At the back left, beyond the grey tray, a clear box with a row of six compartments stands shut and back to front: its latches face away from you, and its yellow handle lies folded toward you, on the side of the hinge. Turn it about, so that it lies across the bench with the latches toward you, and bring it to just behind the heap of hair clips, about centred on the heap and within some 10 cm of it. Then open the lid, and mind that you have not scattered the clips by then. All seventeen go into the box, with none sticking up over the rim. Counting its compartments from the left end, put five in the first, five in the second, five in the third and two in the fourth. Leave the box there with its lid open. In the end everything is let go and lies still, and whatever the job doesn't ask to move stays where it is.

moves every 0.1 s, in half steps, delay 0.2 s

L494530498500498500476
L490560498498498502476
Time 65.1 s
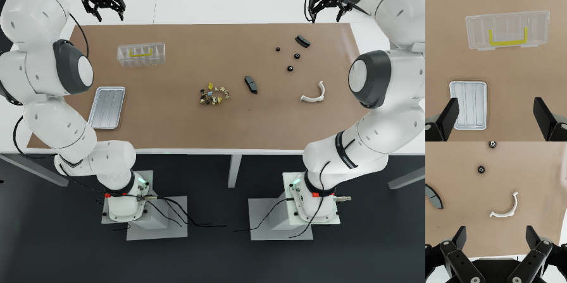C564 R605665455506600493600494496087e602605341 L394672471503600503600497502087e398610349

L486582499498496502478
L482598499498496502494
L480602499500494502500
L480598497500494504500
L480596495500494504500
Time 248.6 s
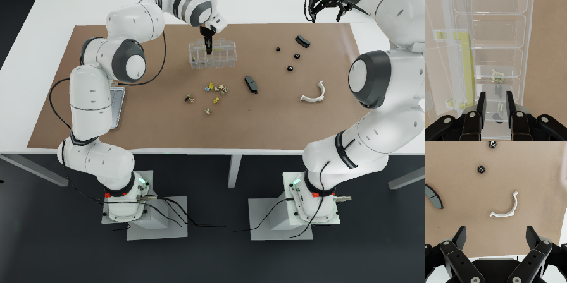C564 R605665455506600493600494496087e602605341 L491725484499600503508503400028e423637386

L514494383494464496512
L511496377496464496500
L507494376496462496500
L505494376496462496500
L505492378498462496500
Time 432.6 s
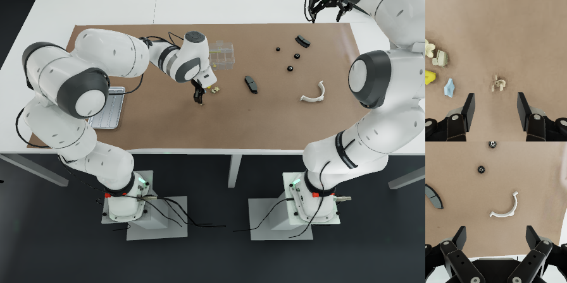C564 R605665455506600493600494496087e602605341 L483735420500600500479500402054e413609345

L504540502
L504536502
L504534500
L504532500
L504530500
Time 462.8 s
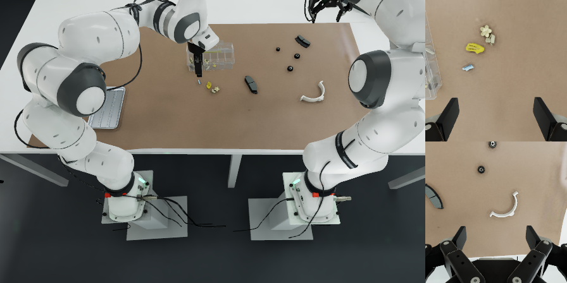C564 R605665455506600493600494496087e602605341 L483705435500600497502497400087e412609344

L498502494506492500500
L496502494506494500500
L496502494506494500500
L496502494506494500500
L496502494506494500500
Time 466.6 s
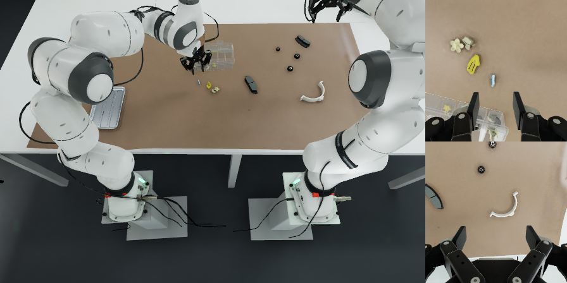C564 R605665455506600493600494496087e602605341 L479719446501600501405501469044e413612354

L504554542498532502500
L504554540498520502500
L503552536498514502500
L503546532498510502500
L503540530498508502500
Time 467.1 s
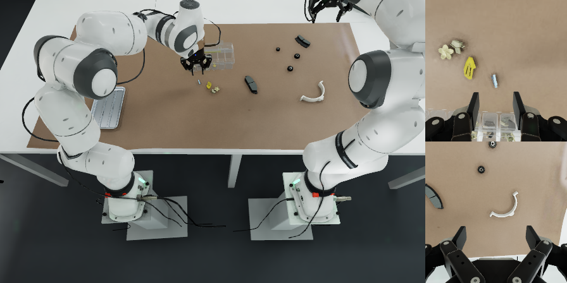C564 R605665455506600493600494496087e602605341 L479726449500600500400501490044e414614358

L503536528498506500500
L503534528500506500500
L501534528500506500500
L499536526500506502500
L497532522498506502500
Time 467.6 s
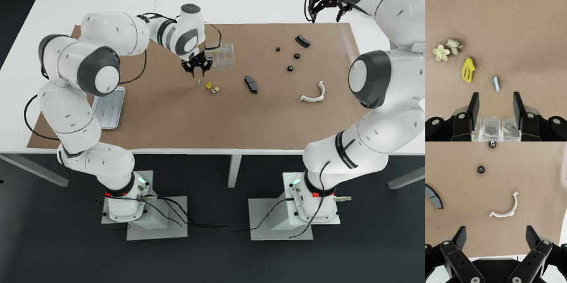C564 R605665455506600493600494496087e602605341 L479730450501600500400501491044e415615361

L497528520498506502500
L497522520
L499520522
L497518522
L497518522
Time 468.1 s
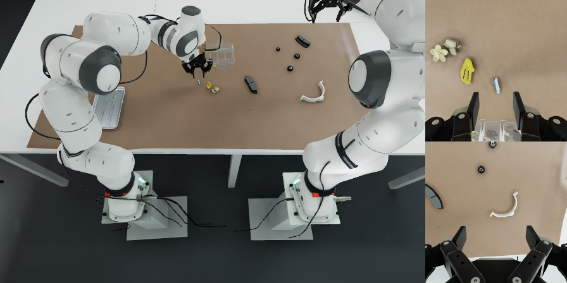C564 R605665455506600493600494496087e602605341 L480732450501600500400501492044e415616363

L497518522
L497518522
L499518522
L501516520
L505512516
L506506512
L504504510
L504502510
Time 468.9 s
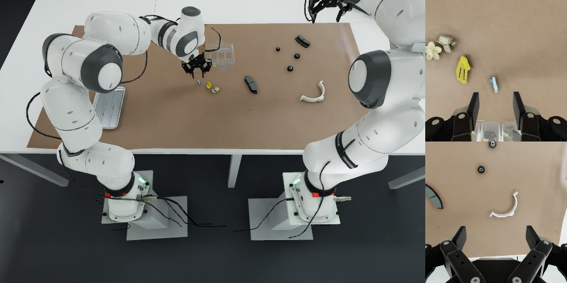C564 R605665455506600493600494496087e602605341 L479734452500600500400500493044e415617364

L502502508
L502502506
L502502506
L502502504
L500504504
L500504504
L500504504
L500504504
L500502504
L500502504
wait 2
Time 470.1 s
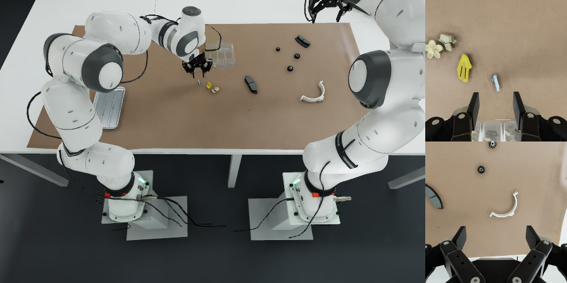C564 R605665455506600493600494496087e602605341 L479735453500600500400500494044e415618365

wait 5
L498516498
L498530498
L500540498
L502534500
L502532502
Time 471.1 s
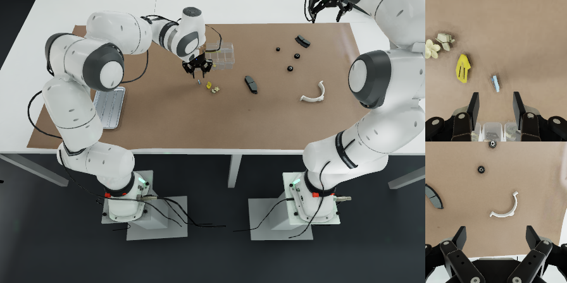C564 R605665455506600493600494496087e602605341 L479737453500600499400500495044e415618366

L502526504
L502522504
L502522504
L500522504
L500522502504496498500
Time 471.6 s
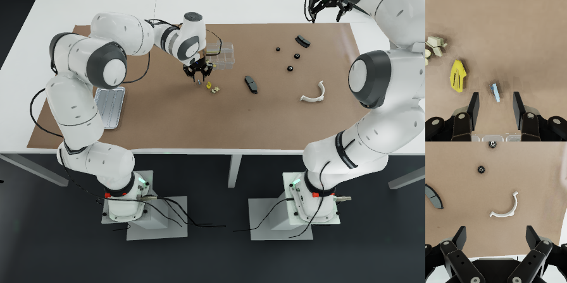C564 R605665455506600493600494496087e602605341 L479742453499600498400499496044e416620369

L500520502504494500500
L500516502504494500500
L498510502504494500500
L500506502504494498500
L500502502504494498500
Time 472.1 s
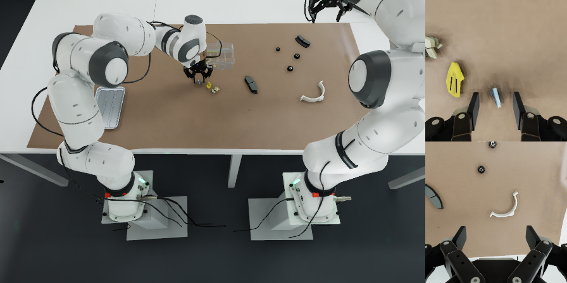C564 R605665455506600493600494496087e602605341 L479745453499600498400499496044e416621371

L500502502504494498500
L498502500504494500460
L500502500504494500460
L500502500504494500460
L500502500504494500473
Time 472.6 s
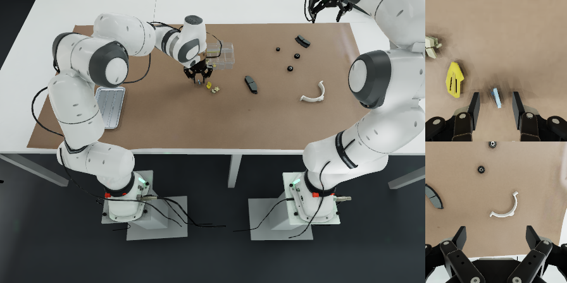C564 R605665455506600493600494496087e602605341 L479745453500600498400499496035e416621371

L500502500504496500485
L500502500504496500485
L500502500504496500485
hold
hold
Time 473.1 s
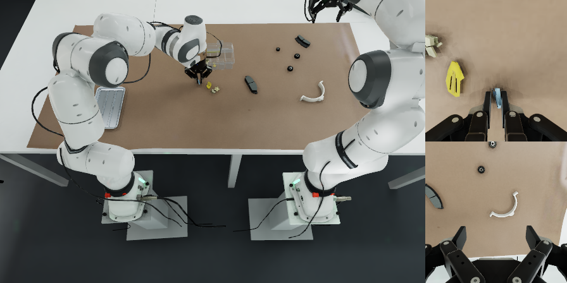C564 R605665455506600493600494496087e602605341 L479745453499600498400499496015e416621371

hold
hold
L498466496
L498428496502496500490
L498406494502482500490
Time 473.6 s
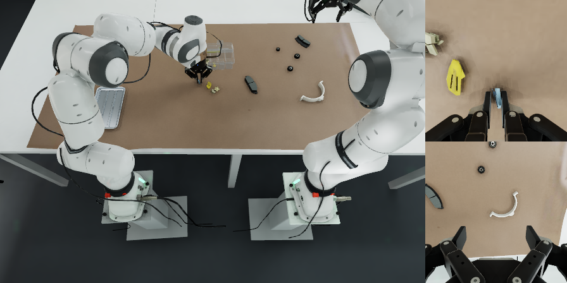C564 R605665455506600493600494496087e602605341 L480745454500600499400500495015e416621371

L496390490500466500490
L497390484498454500490
L499398480496448498490
L503412478494446498490
L503424480494446496490
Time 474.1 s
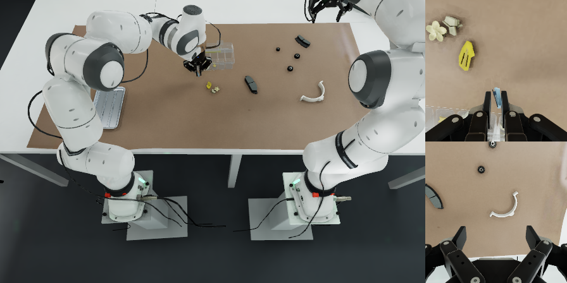C564 R605665455506600493600494496087e602605341 L479733456499600502402500478015e415618366

L505432482494446496490
L505436482494446496490
L505436482494446496490
L505434480494446496490
L505432480494446496490
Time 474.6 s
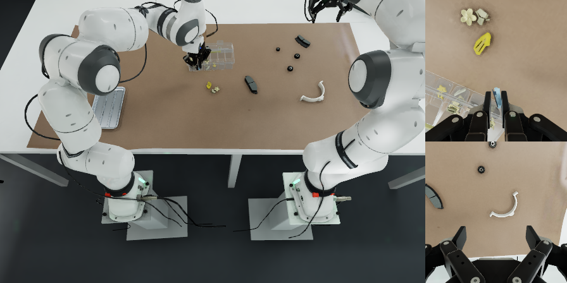C564 R605665455506600493600494496087e602605341 L479722456499600502416500446015e415616362

L503430480494446496490
L505430480494446496490
L505430480494446496490
L505432480494446496490
L505432478494446496490
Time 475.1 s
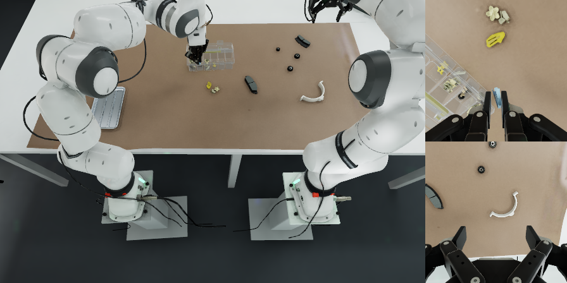C564 R605665455506600493600494496087e602605341 L480713456499600502440501420015e414614359

L505432478494446496490
L507432478494446496490
L507432478494446496490
L507432478494446496490
L505448478494464494490
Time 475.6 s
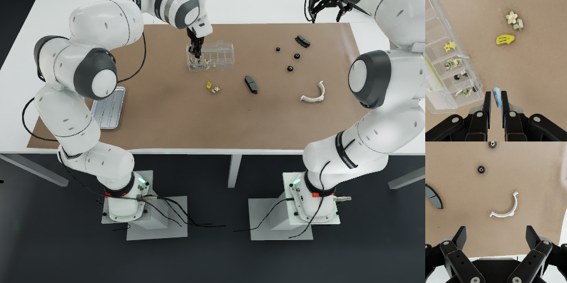C564 R605665455506600493600494496087e602605341 L480704456498600502471502404015e414614357

L505462478494480494490
L503476476494492496490
L503482476494496496490
L503482474494498496490
L503482476494500496490
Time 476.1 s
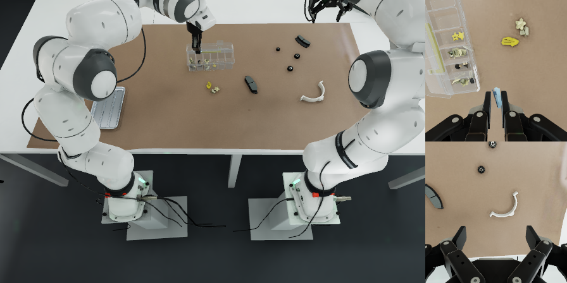C564 R605665455506600493600494496087e602605341 L481698456499600503490502401015e414613357

L503482476494500496490
L503482476494500496490
L503482476494500496490
L503482476494500496490
L503482476494500496490
L501482480
L499486486
L498492492
